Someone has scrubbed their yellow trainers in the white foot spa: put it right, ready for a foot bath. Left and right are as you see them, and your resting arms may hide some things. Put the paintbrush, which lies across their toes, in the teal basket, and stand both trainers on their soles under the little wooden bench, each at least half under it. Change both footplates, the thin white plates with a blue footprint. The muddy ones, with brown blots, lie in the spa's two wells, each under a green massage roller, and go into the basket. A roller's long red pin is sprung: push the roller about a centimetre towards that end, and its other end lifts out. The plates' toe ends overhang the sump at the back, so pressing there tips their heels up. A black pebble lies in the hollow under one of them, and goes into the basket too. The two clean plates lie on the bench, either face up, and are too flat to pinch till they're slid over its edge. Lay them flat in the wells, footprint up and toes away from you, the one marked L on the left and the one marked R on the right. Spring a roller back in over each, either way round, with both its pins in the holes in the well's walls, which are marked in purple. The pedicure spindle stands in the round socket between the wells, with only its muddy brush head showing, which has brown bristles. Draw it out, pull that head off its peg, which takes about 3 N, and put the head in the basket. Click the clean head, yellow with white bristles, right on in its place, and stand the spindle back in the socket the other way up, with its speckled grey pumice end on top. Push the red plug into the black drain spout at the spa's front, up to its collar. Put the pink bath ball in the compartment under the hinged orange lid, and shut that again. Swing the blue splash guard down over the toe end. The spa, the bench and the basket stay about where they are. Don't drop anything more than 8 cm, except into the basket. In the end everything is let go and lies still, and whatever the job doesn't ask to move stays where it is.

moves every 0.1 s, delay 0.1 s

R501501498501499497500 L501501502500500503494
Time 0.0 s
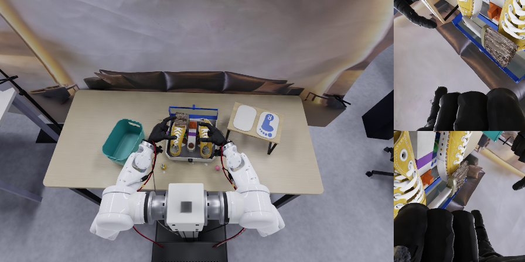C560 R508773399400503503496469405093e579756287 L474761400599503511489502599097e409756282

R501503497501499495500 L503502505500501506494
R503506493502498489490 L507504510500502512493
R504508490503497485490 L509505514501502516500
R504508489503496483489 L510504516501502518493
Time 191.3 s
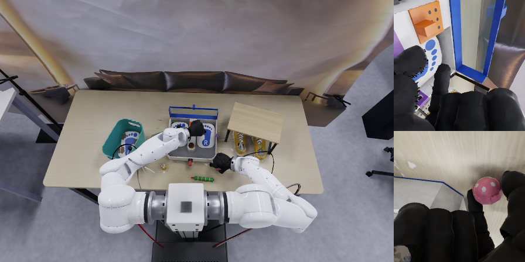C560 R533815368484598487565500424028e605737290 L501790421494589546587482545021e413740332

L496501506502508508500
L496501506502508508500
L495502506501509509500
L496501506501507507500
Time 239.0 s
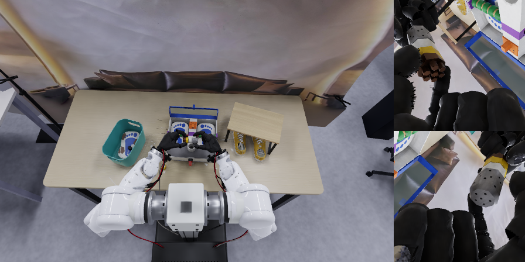C560 R500771390400492501498502400039e571760284 L487770390600500500500500600028e403754286

R499500500499500500460
R499501500499500500460
R500501500500500500475
R500501500500500500475
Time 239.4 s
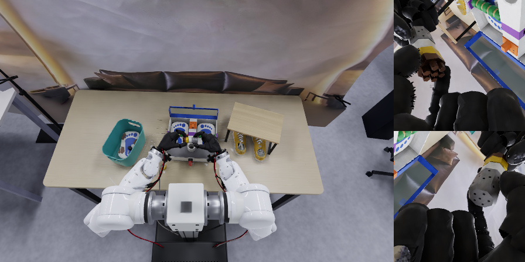C560 R500770390400492501498502400027e571760284 L487770390600500501499500600028e403754286

R500501500500500500475
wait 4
L498500501
L496500501
L492499501
L489499501
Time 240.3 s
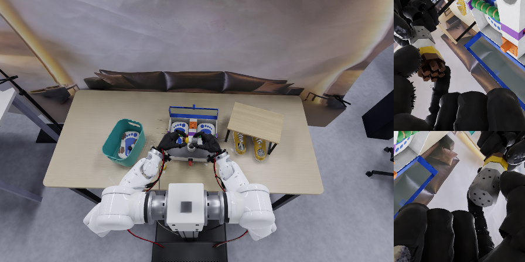C560 R499771390400491501499502400027e570760284 L486770390600500500500501600028e403753286

L487498502
L488498501
L489499501
L491501500
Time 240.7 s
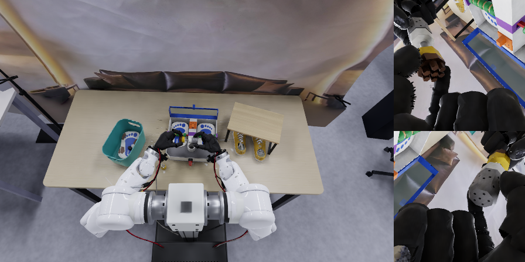C560 R500771390400492501498502400027e570760284 L481769391600500501499500600028e401752286

L492500500
L493501500
L493500500
L492500500
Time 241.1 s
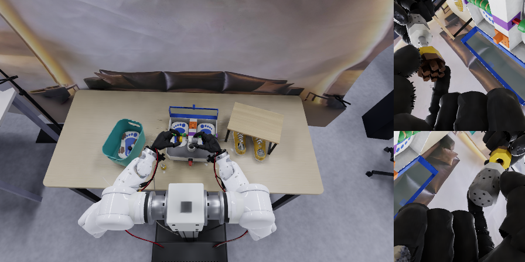C560 R500771390400492501498502400027e570760284 L478769391600500501499500600028e399751285

L495501500
hold
hold
hold
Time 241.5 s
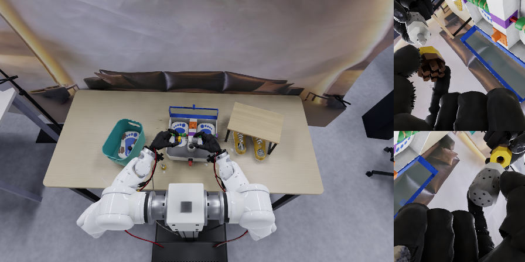C560 R500771390400492501498502400027e570760284 L477769391600500501499500600028e398750285

L495501501500500502490
L489501502500500505490
L476500505501499511490
L468499507501499516490
L464499508501500517490
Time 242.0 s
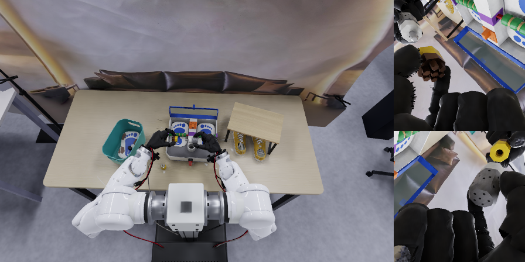C560 R500771390400492501498502400027e570760284 L470770392599511501499500600028e394747285

L464498508501500517490
L476499506501500512490
L476498505501500511490
L470500506500500515490
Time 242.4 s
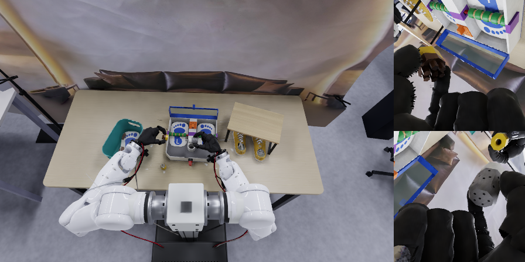C560 R500771390400492501498502400027e570760284 L458769394595531501499500600028e385739285

L475499506501500512490
L477498505501500511490
L470500504501500515490
L475499505501500511490
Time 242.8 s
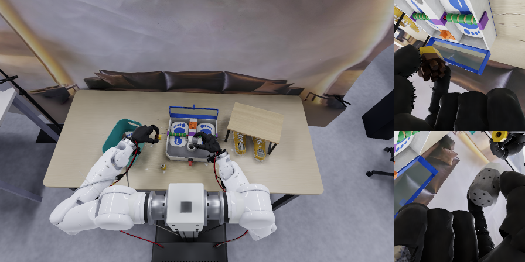C560 R500771390400492501498502400027e570760284 L447770395588548500499500600028e380732286

L476500503501500511490
L469502503500500515490
L476500503500500511490
L476501502501500511490
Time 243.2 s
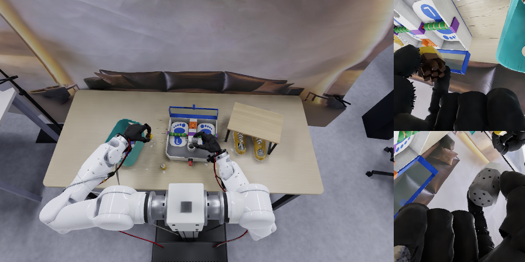C560 R500771390400492501498502400027e570760284 L436770396578562500499500600028e375724286

L469504501501500515490
L476501502500499512490
L476501501500500511490
L470503500501500515490
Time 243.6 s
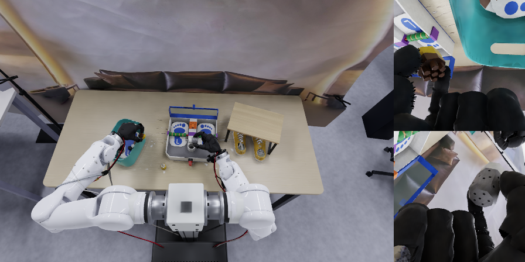C560 R500771390400492501498502400027e570760284 L426771397567575501499500600028e372717286

L475502501501500512490
L476503500500500511490
L469505499500500514490
L474504500500499511490
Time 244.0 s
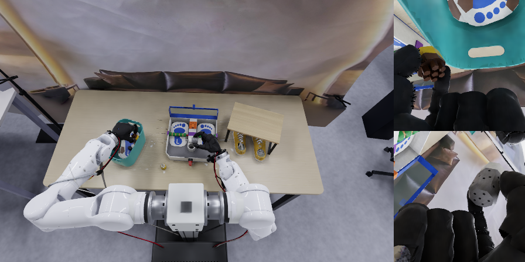C560 R500771390400492501498502400027e570760284 L416772396552585500499500600028e370711286

L477510500500500510490
L475517500500500512490
L478516500500500510490
L489517500500500505490
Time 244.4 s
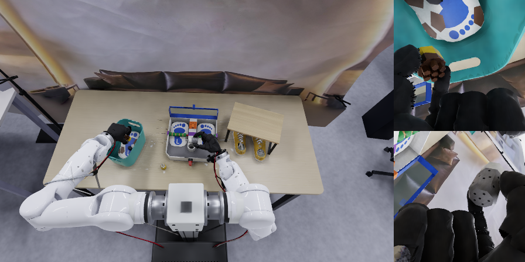C560 R500771390400492501498502400027e570760284 L406777396537593500499500600028e369708286

L496519500
L499518500
L499514501
L499511501
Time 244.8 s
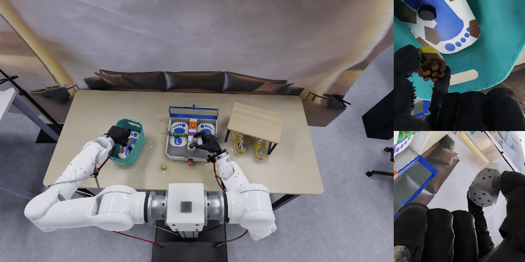C560 R500771390400492501498502400027e570760284 L404784396535594500500500600028e370712286

L500509500
L500508500
L500508500
L500508500
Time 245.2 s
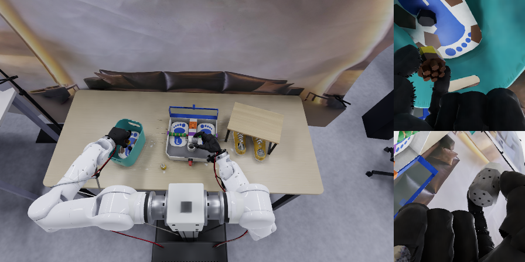C560 R500771390400492501498502400027e570760284 L403787396535594500499500600028e371715286

L500508501
L500505501
L500502500500500501516
L500500500500500501516
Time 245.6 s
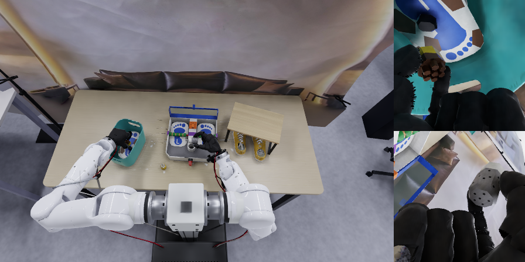C560 R500771390400492501498502400027e570760284 L403790396535594500499500600028e372717287

L500500500500500500510
hold
hold
hold
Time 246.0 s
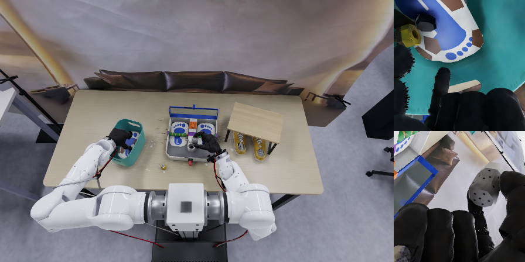C560 R500771390400492501498502400027e570760284 L403790396534594500499500600038e372717287

hold
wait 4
L500492500
L500484500
L504469499501501502500
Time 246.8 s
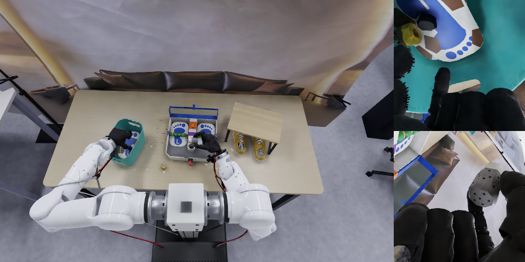C560 R500771390400492501498502400027e570760284 L403788396535594500499500600038e371715287

L509460496501502503500
L520467490500506505500
L527480485499509507500
L531486483499510507500
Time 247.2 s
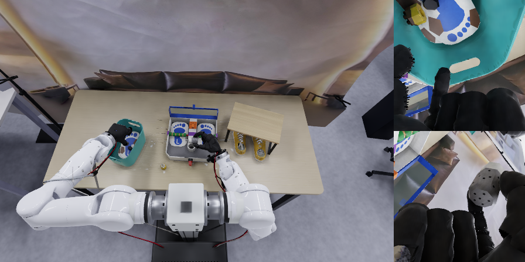C560 R500771390400492501498502400027e570760284 L408775393530595499504500600038e368703287

L532489484501510508500
L533494483501511508500
L533496482500510506500
L532504483501510505500
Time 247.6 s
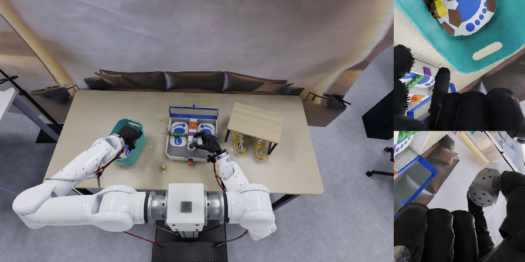C560 R500771390400492501498502400027e570760284 L420772387518598495518502598038e367700288

L532511484502511505500
L532515483501511503500
L529518484502511502500
L526522485502510503500
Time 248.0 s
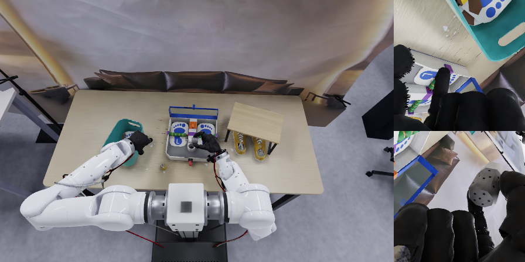C560 R500771390400492501498502400027e570760284 L432776381510599495533501594038e369709287

L526525484501510502500
L525525485501510502500
L522527486501510502500
L522528487502510501500
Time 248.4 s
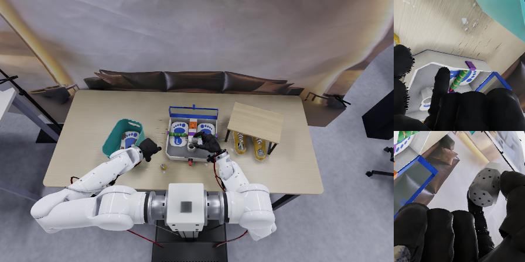C560 R500771390400492501498502400027e570760284 L442786376505600497547501588038e372718286

L513517492501505501500
L511515492500504501500
L512515494502506501500
L514517491501506501500
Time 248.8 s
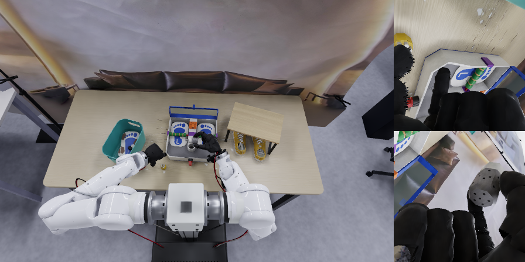C560 R500771390400492501498502400027e570760284 L448794373502600499555500584038e375724286

L511514493500504501500
L509511495500504500500
L506508497
L505507498501502501500
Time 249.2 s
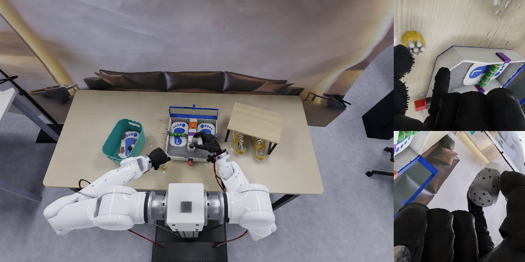C560 R500771390400492501498502400027e570760284 L452799370502600499560500580038e377728286

L505506498
L505505497500502500500
L505505497500502500500
L504506498501502501500
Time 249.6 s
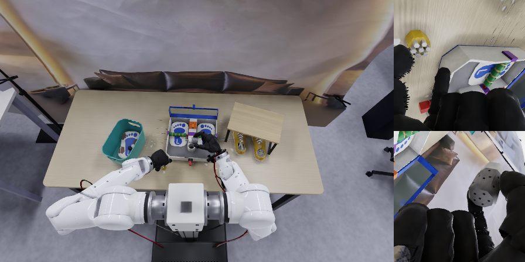C560 R500771390400492501498502400027e570760284 L454802369501600499562500578038e378729286

L503504499
L502501500
hold
hold
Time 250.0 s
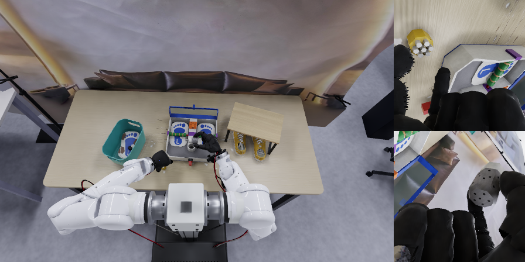C560 R500771390400492501498502400027e570760284 L455803369500600500563500577038e379730287

hold
L500503500500498500500
L500506501500496500500
L500513500500495500500
L500516500500495500500
L500516499499496500500
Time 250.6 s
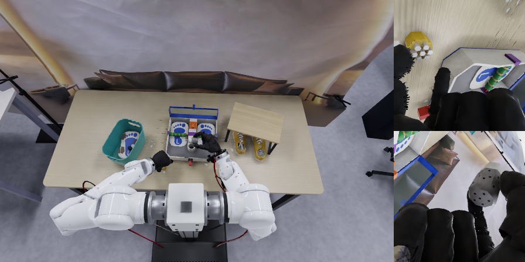C560 R500771390400492501498502400027e570760284 L455806369500600501559499581038e380732286

L500510499
L499508500
L499508500
L500508500
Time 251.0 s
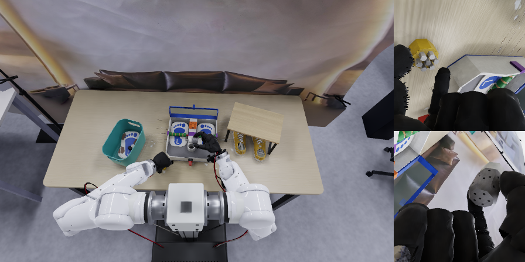C560 R500771390400492501498502400027e570760284 L455810369500600500557500582038e382735286

L500507500
L500505501
L500505501
L501506501
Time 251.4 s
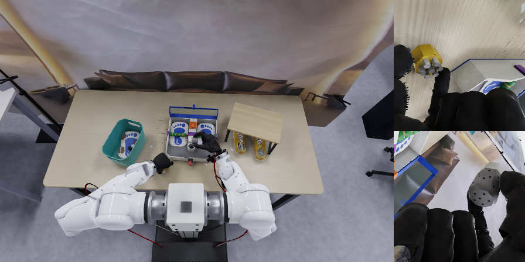C560 R500771390400492501498502400027e570760284 L455813369500600500557500582038e382736286

L500504500
hold
hold
hold
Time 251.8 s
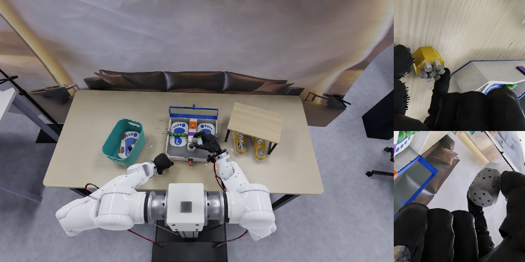C560 R500771390400492501498502400027e570760284 L455814369500600500557500582038e383736286

L500500500500499500461
L500500500500499500461
L500500500500500500475
L500500500500500500475
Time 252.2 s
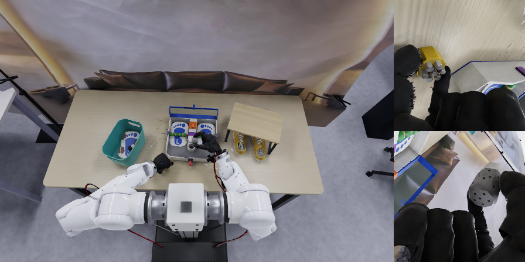C560 R500771390400492501498502400027e570760284 L455814369500600500557500582028e383736286

L500500500500500500475
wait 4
L500491500
L500483500
L503473503499499495490
L505467505497497490490
L505470509496495487490
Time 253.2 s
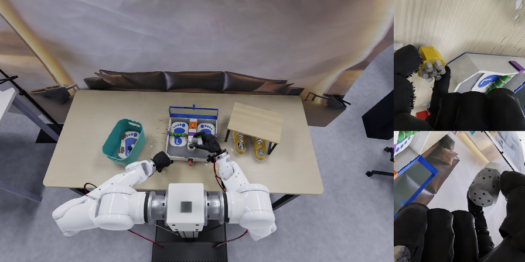C560 R500771390400492501498502400027e570760284 L455807369505600498555499583028e381734285

L506476510496495484490
L506482510495495484490
L504486510494494484490
L506486511495494484490
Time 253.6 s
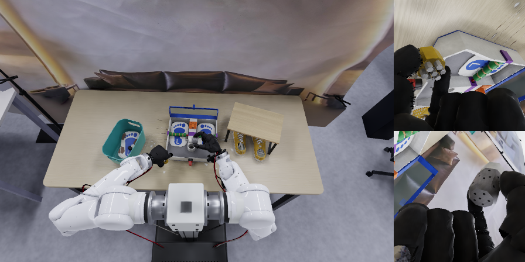C560 R500771390400492501498502400027e570760284 L459797373529596492548493588028e380732285

L506486510495494484490
L506486510494494484490
L505486510494494484490
L506486510495494483490
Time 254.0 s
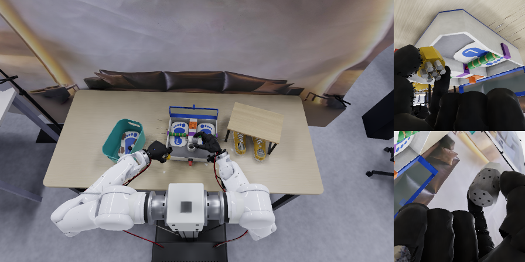C560 R500771390400492501498502400027e571760284 L461791377551585488538490592028e381734285

L506486510495494483490
L506487509494494484490
L506486509494494484490
L507486509494494483490
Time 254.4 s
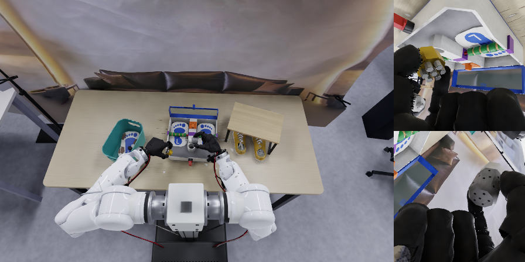C560 R500771390400492501498502400027e571760284 L464785380572569488527489596028e384737284

L507486510495494483490
L507486510495494484490
L507486509494494484490
L507486509494494483490
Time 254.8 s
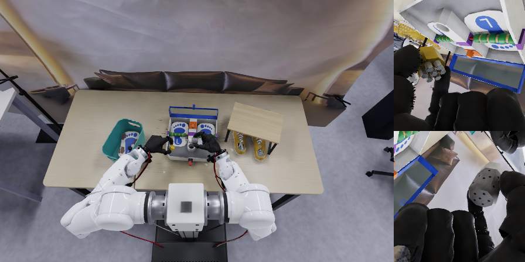C560 R500771390400492501498502400027e571760284 L467779384587548490516491598028e388742284

L507486509494494483490
L508486509494494483490
L508486509495495483490
L512487509495495484490
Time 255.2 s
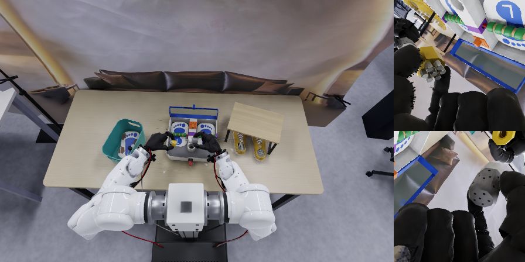C560 R500771390400492501498502400027e571760284 L471773388597524495506496600028e393746283

L515488509495495485490
L514492505497497491490
L510499501
L508500500
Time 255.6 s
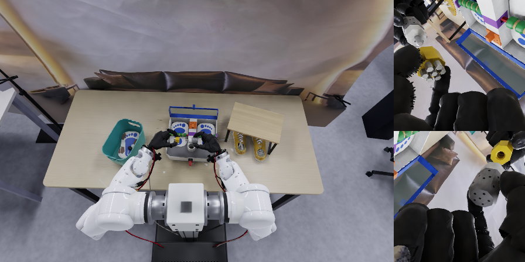C560 R500771390400492501498502400027e571760284 L475769390600508499501500600028e398750283

L509499500
L509499500
L506499500
L503499500
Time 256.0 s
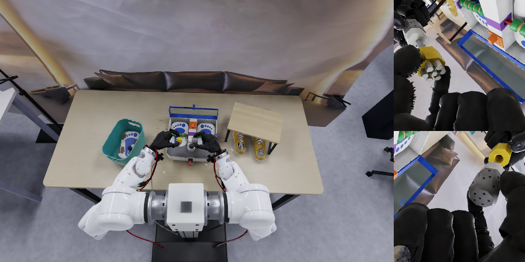C560 R500771390400492501498502400027e571760284 L478770390600508499500500600028e400751283

hold
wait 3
L504500500
L507501500
L509501500
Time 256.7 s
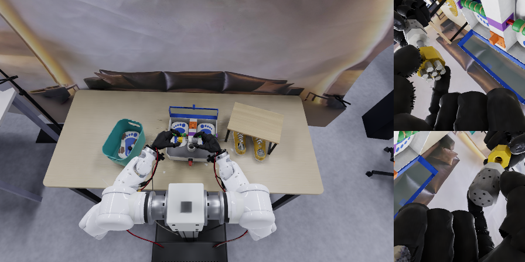C560 R500771390400492501498502400027e571760284 L479769390600508499501500600028e400752284

L509501500
L508501500
L508501500
L508501500
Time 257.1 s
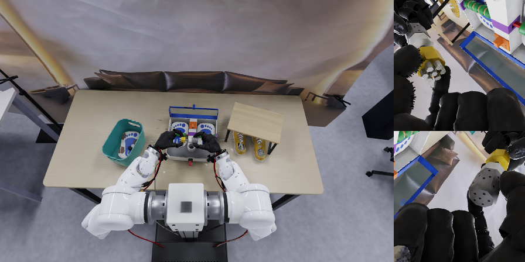C560 R500771390400492501498502400027e571760284 L483769390600508499501500600028e402753284

L508501499
L508501499
L508501499
L507501499
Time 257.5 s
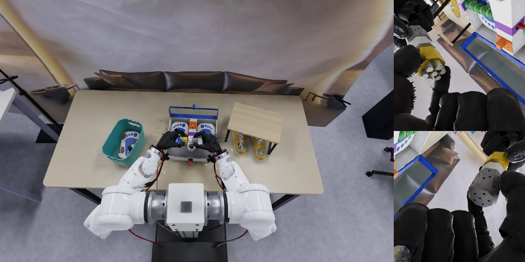C560 R500771390400492502498502400027e571760284 L486770391600508500500500600028e404754285

L505501500
L504501500
L503501499
L502501499
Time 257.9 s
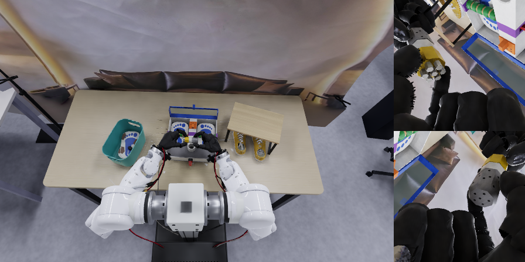C560 R500771390400492502498502400027e571760284 L487770391600508500500500600028e405754285

L501501499
L500501498
L499500499
L498500499
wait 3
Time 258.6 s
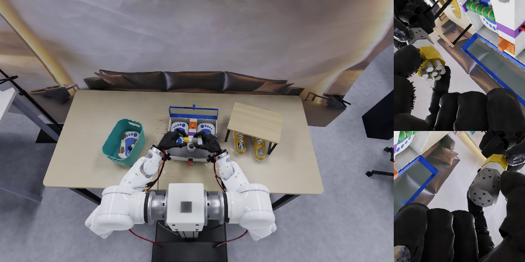C560 R500771390400492502498502400027e571760284 L487770391600508500500500600028e405754285

hold
L500500499500500499518
L500500500500500499518
L500500500500500499515
R502499501
R502499501
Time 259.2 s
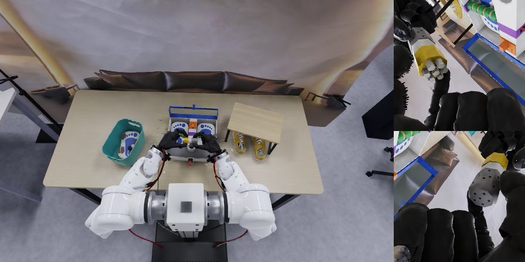C560 R499771390400492501499502400027e571760284 L487770390600507499501500600039e405754285

R502500501
hold
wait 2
L491500500
L482499501
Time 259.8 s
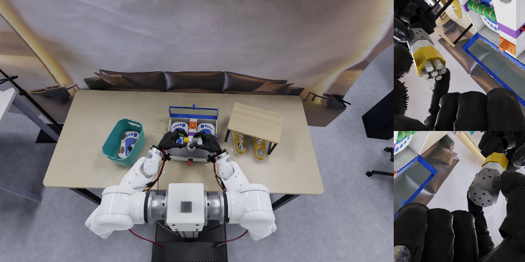C560 R500770390400492501499502400027e571760284 L487770390600506499501500600039e404754285

L472499506501500504500
L467497511501501507500
L469496512501500506500
R500500501500499498490 L473494519503501510500
